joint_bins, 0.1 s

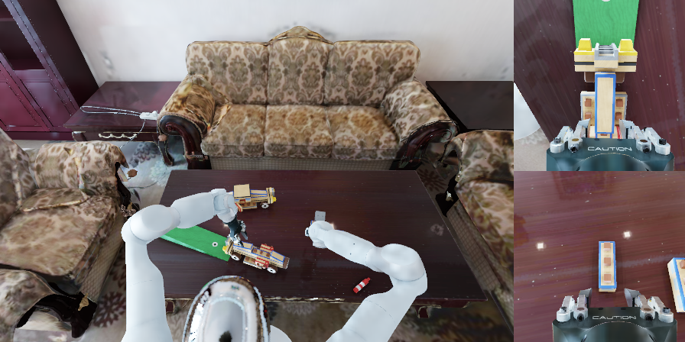R joints 29 45 -90 81 132 -14 37, 640 -298 79, 50 -8 -86, -17 -99 0, 49. L joints -47 -74 110 -66 120 -2 -56, 550 51 144, -11 -31 -94, 95 -32 0, 43. Camera -81 -59 1262, 70 4 -71, 3 -100 -3

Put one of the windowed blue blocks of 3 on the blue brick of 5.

125 128 132 127 125 126 129 124 128 128 127 128 129 127 128 110
